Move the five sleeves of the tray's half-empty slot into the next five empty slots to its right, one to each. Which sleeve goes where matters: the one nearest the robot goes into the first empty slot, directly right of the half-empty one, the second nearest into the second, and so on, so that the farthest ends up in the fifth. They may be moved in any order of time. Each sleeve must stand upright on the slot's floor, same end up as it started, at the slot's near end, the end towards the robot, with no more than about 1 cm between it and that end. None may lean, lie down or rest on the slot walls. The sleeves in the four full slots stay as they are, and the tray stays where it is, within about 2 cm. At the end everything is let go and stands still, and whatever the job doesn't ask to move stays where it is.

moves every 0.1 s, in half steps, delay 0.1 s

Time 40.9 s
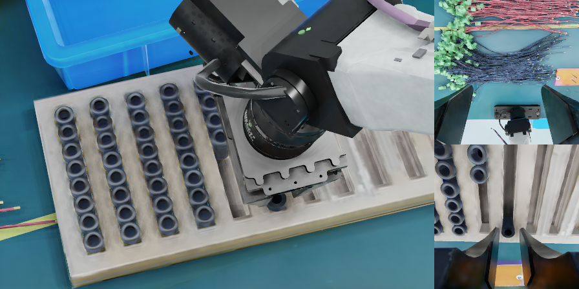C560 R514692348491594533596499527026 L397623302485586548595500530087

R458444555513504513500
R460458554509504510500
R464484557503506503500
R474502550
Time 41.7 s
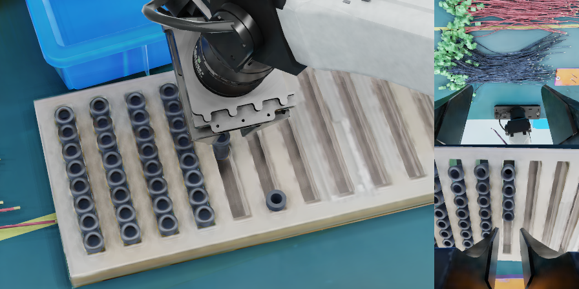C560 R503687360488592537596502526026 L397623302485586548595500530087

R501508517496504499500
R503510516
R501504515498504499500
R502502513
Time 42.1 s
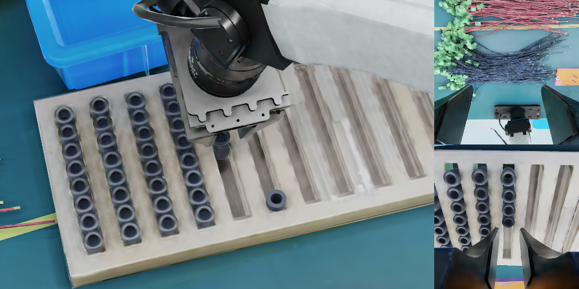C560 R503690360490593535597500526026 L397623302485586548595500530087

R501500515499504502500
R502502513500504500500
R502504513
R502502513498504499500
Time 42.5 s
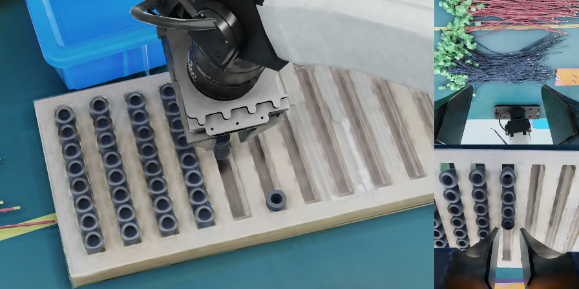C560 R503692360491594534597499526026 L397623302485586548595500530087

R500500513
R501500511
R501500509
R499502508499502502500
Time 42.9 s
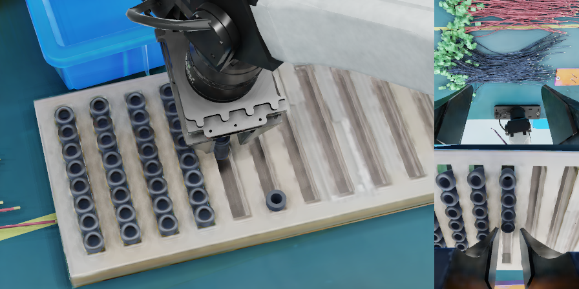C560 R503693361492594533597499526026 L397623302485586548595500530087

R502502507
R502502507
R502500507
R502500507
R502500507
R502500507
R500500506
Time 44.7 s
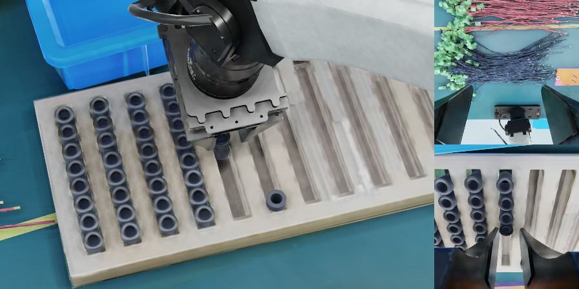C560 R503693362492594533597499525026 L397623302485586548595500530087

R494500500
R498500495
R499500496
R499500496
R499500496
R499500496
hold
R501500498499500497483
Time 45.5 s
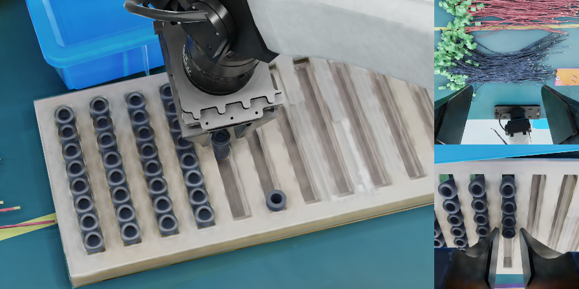C560 R502693362492594533597500525026 L397623302485586548595500530087

R503500499499500497483
R503500499498500499491
R503500499500500500494
R501500498500500500494
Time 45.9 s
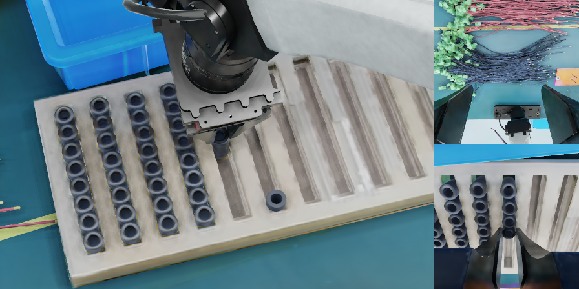C560 R502693363492594533597500524016 L397623302485586548595500530087

R501500498500500500494
R503490497
R501478496
R500460494
R500442494
R501430492506500502490
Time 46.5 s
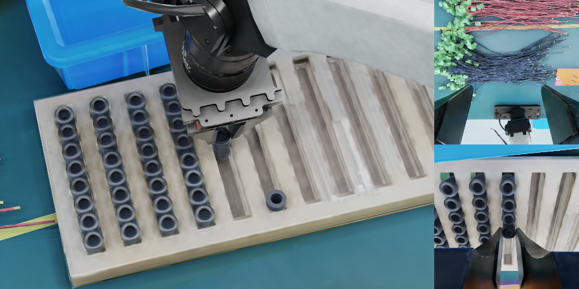C560 R502691362493594532597499524016 L397623302485586548595500530087

R502422488507500504490
R528430474510500508490
R552438465512500508490
R566456461512500508490
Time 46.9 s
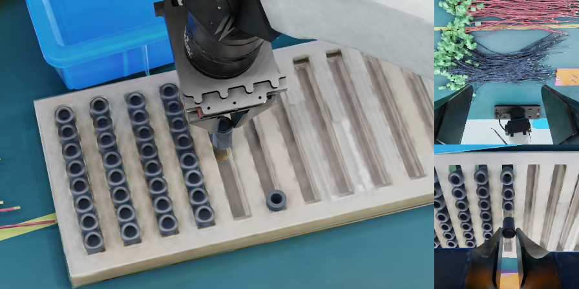C560 R504685360492594533597500524016 L397623302485586548595500530087

R567480466511498506490
R558498478509498505490
R547504486511496506490
R534500493512496508490
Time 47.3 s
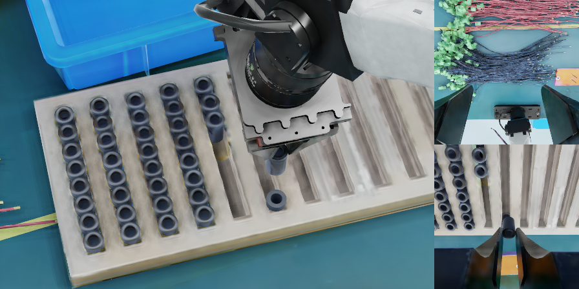C560 R515683352492594533597500522016 L397623302485586548595500530087

R524494498513496511490
R516490503513496511490
R511494506512494508490
R507500504510494508490
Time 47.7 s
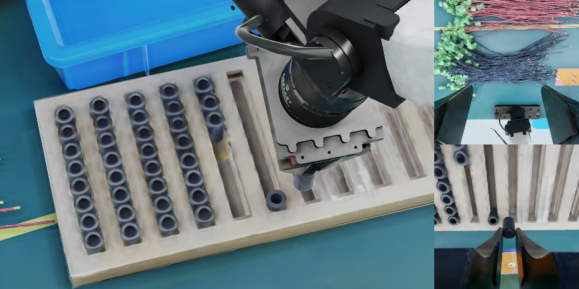C560 R520684350491593535598501522016 L397623302485586548595500530087

R505500504511494506490
R505502504509496505490
R504500508511496506490
R501500509510496508490
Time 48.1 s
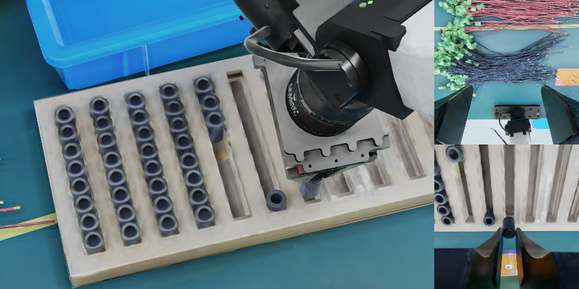C560 R521686350491593535597501523016 L397623302485586548595500530087

R501500509510496508490
R499494508510496508490
R497490508510496508490
R497488508511496506490
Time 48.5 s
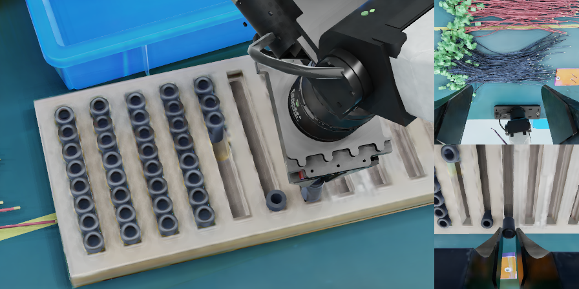C560 R522687350491593535597501523016 L397623302485586548595500530087

R499488508509496505490
R500488506509496505490
R500488506509496505490
R500490506509496505490
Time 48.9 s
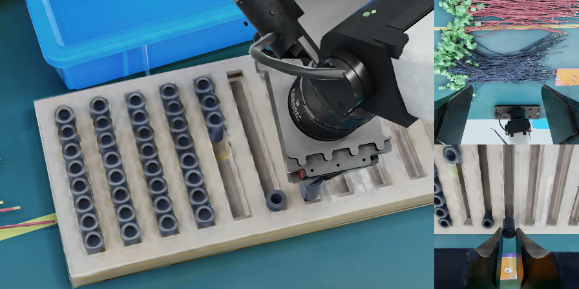C560 R521687350490593536597501523016 L397623302485586548595500530087

R498494506505498504490
R499500504
hold
hold
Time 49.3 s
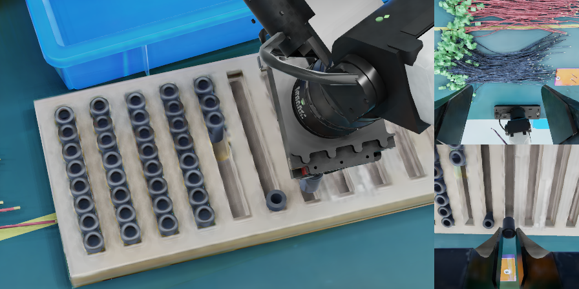C560 R521686351488591539597503524016 L397623302485586548595500530087

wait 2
R499502497
R496504494498498499490
R496508494497498497490
R498514495
R500520494496500494490
R500526494492500493490
R500530494492500493490
R500526494492500493490
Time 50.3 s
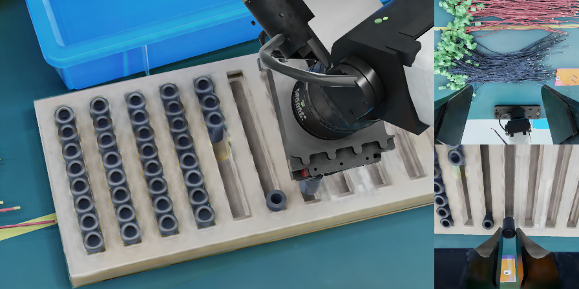C560 R521687350488592538597502524016 L397623302485586548595500530087

R499524496494500494490
R499526496493500496490
R498524495493500496490
R498526495491498495490
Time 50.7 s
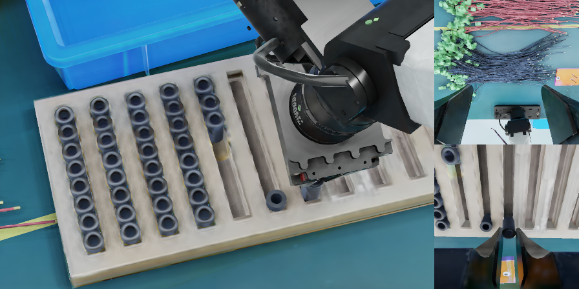C560 R522689350490593536597501524016 L397623302485586548595500530087

R498528495492498493490
R499526496494500494490
R498522495496500494490
R499516497
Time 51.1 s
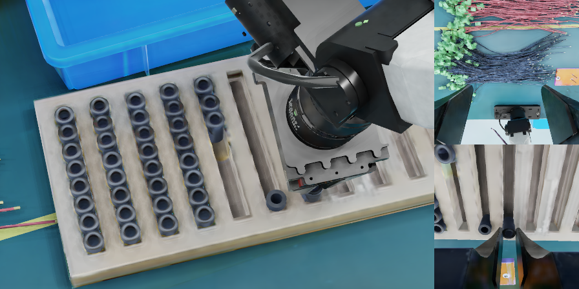C560 R522691350491594534597500525016 L397623302485586548595500530087

R499516497495500496490
R501516496496500494490
R499516496496500494490
R499514496495500496490
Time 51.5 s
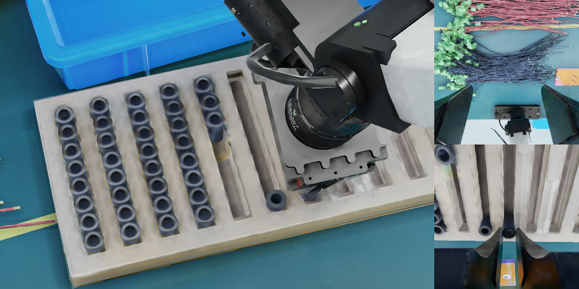C560 R521691350491594534597501525016 L397623302485586548595500530087

R501514496
R499510497
R499504497
hold
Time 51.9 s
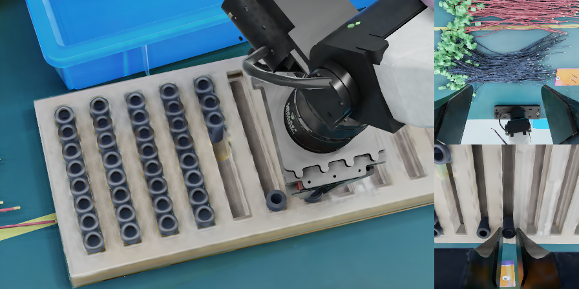C560 R522693350492594532597500525016 L397623302485586548595500530087

hold
R498500499501500498514
R498500499501500498510
R498500499501500498507
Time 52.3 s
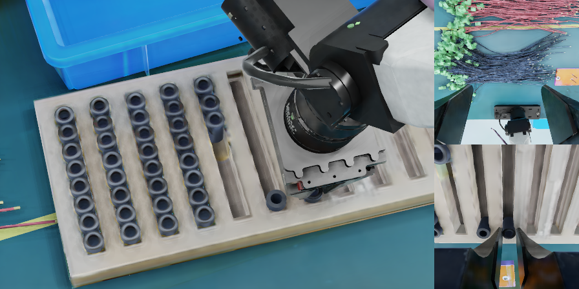C560 R522693350492594532597499525022 L397623302485586548595500530087

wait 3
R497482503505500504500
R496468507508500507500
R490450509513500513500
R487432513518500517500
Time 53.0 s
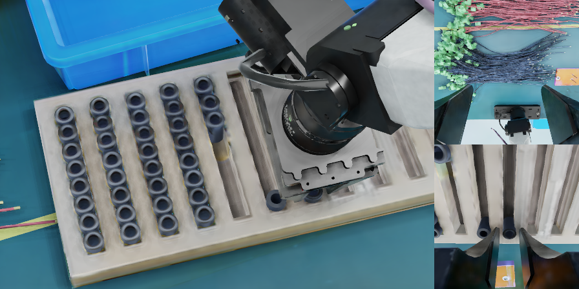C560 R522693349493594533597499525025 L397623302485586548595500530087

R469430530518500517500
R451440545514502513500
R436462557508502509500
R436486557499504502500
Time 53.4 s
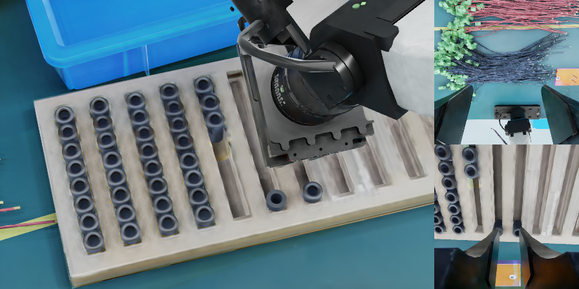C560 R515684355485590540597504526025 L397623302485586548595500530087

R448502546495504496500
R457508540496504494500
R463506534496504494500
R473506531498504495500
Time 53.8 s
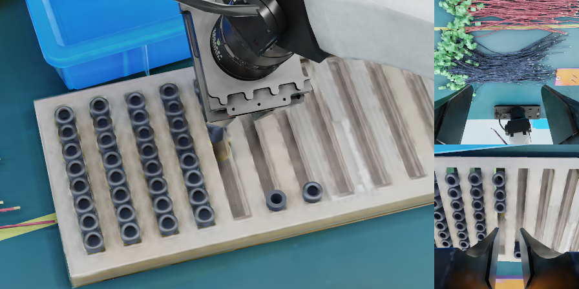C560 R505685363486591539597505525025 L397623302485586548595500530087

R487512521496504494500
R498516512496504492500
R504516506494504492500
R505516504496502492500
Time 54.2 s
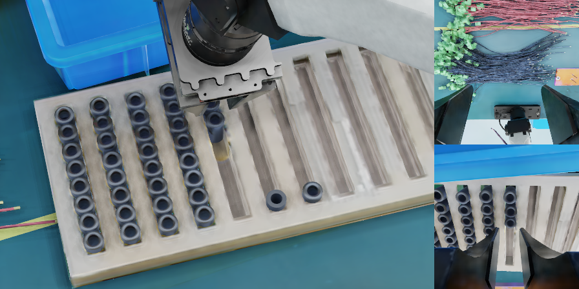C560 R501688366487592536597503525025 L397623302485586548595500530087

R508512503498502493500
R508510501
R508508503499502496500
R508510503
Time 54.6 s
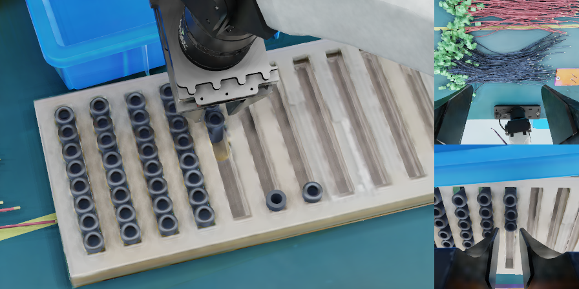C560 R501690366489593535597502525025 L397623302485586548595500530087

R508512501498502495500
R508512503
R506510500
R506508500499502496500
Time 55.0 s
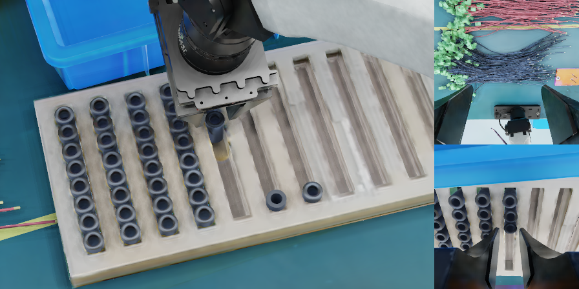C560 R501691366490594533597501525025 L397623302485586548595500530087

R506510500
R506512500498502495500
R506510500
R506506502
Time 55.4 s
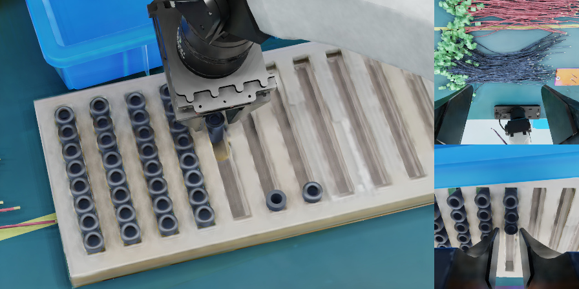C560 R501693366491594533597501525025 L397623302485586548595500530087

R506500502
R505498504
R506498502
R505498504
R505498504
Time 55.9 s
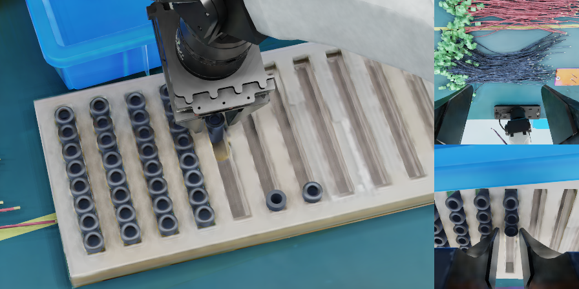C560 R501693366491594532597500524025 L397623302485586548595500530087

R506500502
R504502501
R504502501
hold
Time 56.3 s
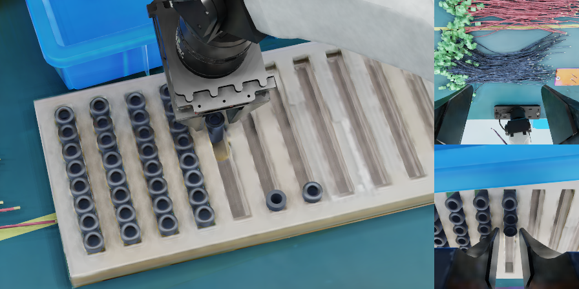C560 R501693366492594533597500524025 L397623302485586548595500530087

hold
R502502501500500500484
R502502501500500500484
R502500501500500500491
R502502501500500500494
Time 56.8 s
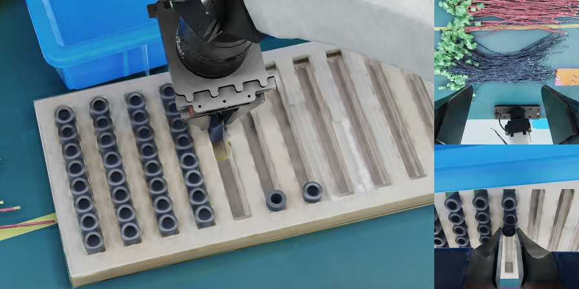C560 R501693366492594533597500524016 L397623302485586548595500530087

R503502499500500500494
R501502498500500500494
R501490496
R502480494
R502460494
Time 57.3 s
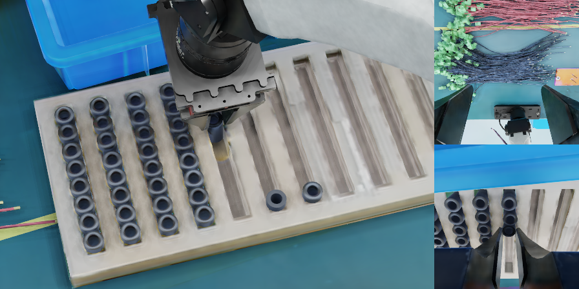C560 R501693366492594533597500524016 L397623302485586548595500530087

R500442494
R501428492
R502420488505498504490
R522430480509498505490
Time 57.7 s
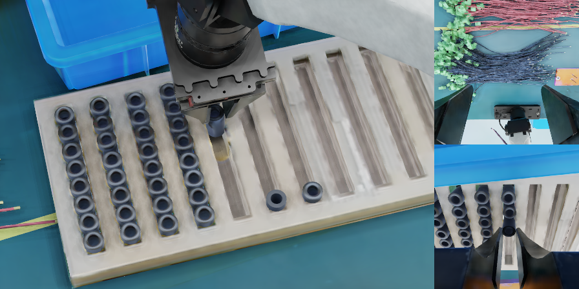C560 R501689366494595531597499524016 L397623302485586548595500530087

R539436473510498508490
R565448465510498508490
R578464463511498506490
R566476474509498505490
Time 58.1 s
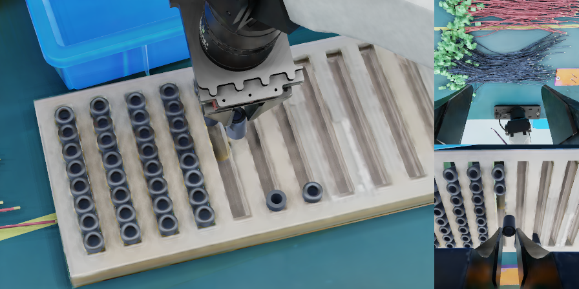C560 R508683360493594532597499523016 L397623302485586548595500530087

R561478483512496508490
R553478488513496511490
R551480486513494511490
R539484490513494513490
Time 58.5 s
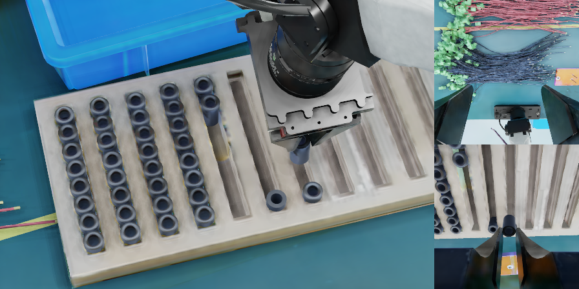C560 R520682355495594533598498522016 L397623302485586548595500530087

R525492494513492513490
R517500493511492512490
R510500495511492512490
R500492500510492514490
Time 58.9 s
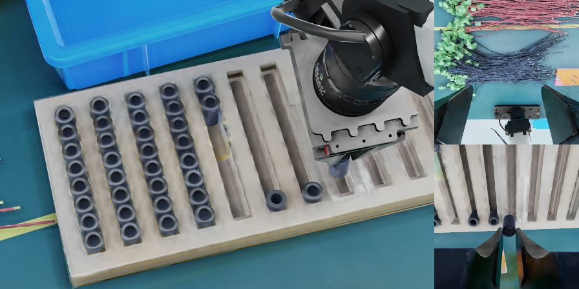C560 R527684352495594535598497521016 L397623302485586548595500530087

R494490504510492514490
R494492506510494514490
R495494502508494513490
R495496502508494513490
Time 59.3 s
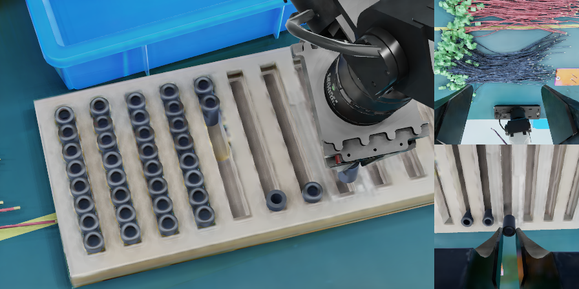C560 R529685352495593536598497522016 L397623302485586548595500530087

R492496504508494513490
R490496505508494513490
R488496504509494511490
R487490506509494511490
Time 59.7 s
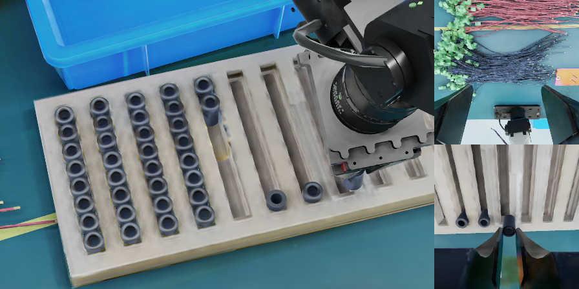C560 R530687351494593536598498521016 L397623302485586548595500530087

R487488506507494511490
R486486504506494513490
R486486504506494513490
R486486504506494513490
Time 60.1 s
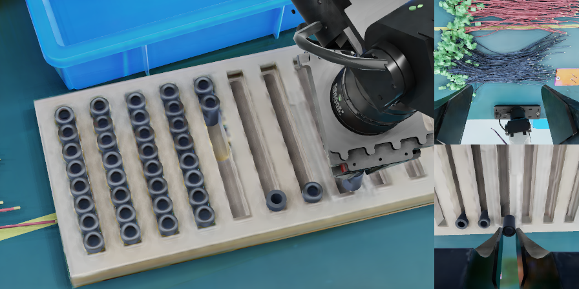C560 R530687351494593536598498522016 L397623302485586548595500530087

R490488505507494511490
R492492504504496506490
R496498501
R498500499
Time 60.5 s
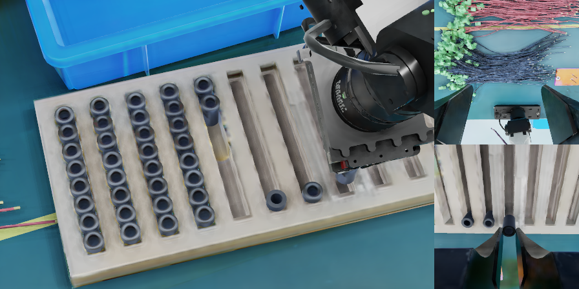C560 R529686352489591539597502524016 L397623302485586548595500530087

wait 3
R501506498
R501512496497500497490
R503518497495500496490
R503522497493500496490
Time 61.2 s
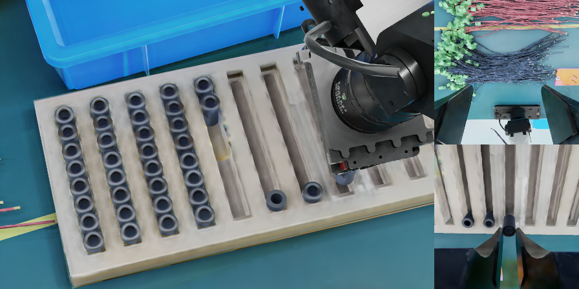C560 R529686352489591539597502524016 L397623302485586548595500530087

R503526497491500495490
R501532496490500492490
R501534496490500492490
R501528498492500493490
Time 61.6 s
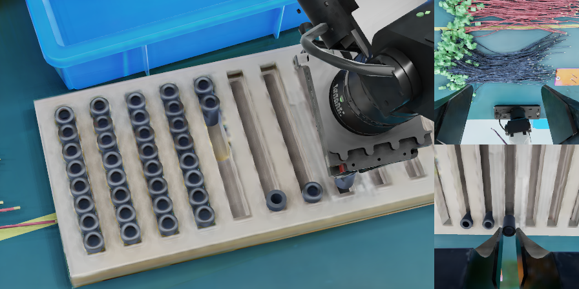C560 R529688352490592537597501524016 L397623302485586548595500530087

R499526502493500496490
R499526502493500496490
R499526502493500496490
R500524500495500496490
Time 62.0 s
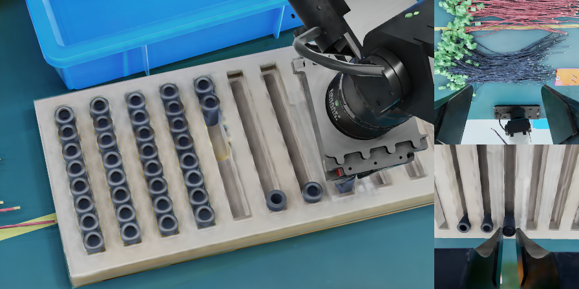C560 R529690352491593535597500524016 L397623302485586548595500530087

R500518500
R502516501
R503516497495500496490
R503516497495500496490
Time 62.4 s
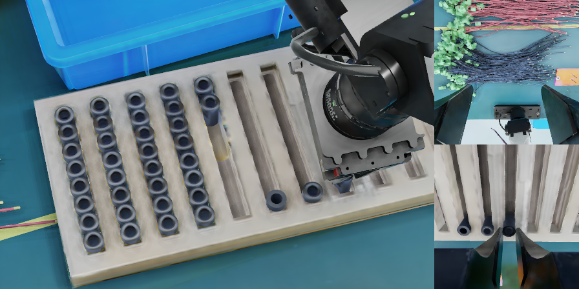C560 R528691352491593535597501524016 L397623302485586548595500530087

R503516497493500496490
R503514497495500496490
R503508497
hold
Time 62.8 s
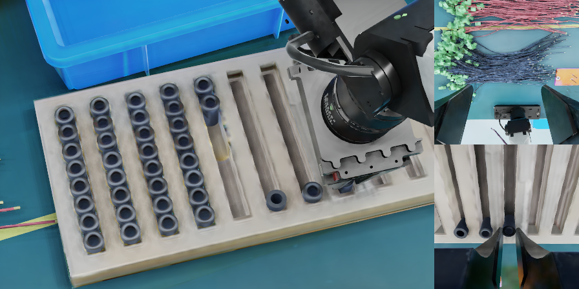C560 R529693352492594533597499525016 L397623302485586548595500530087

hold
hold
R500500500500502500514
R500500500500502500510
R502500501500502500508
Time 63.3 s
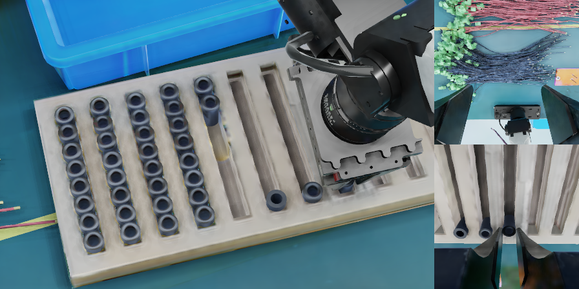C560 R529693352492594533597499525022 L397623302485586548595500530087

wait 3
R499486502503500503500
R496472505509500505500
R492454510514500509500
R487436513519500513500
R469438523517500512500
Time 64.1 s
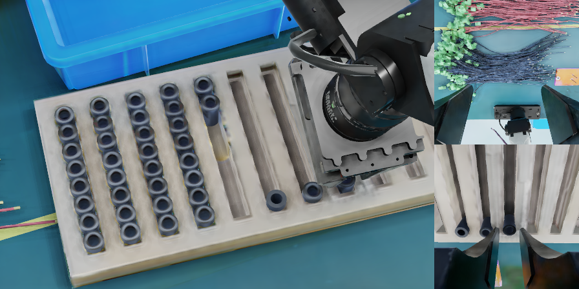C560 R529691352491593535597500524026 L397623302485586548595500530087

R453450533511500510500
R434464545506500506500
R418478548
R425492540498500499500
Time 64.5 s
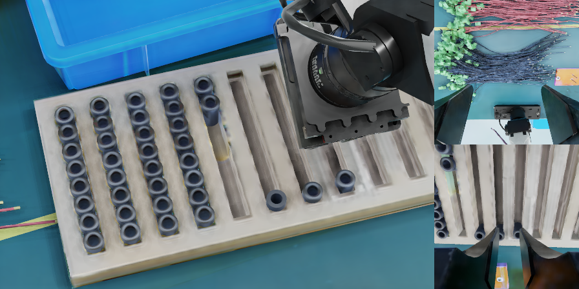C560 R522685358486590541597504525026 L397623302485586548595500530087

R428494537
R429490541497504497500
R433488541
R439496536498504495500
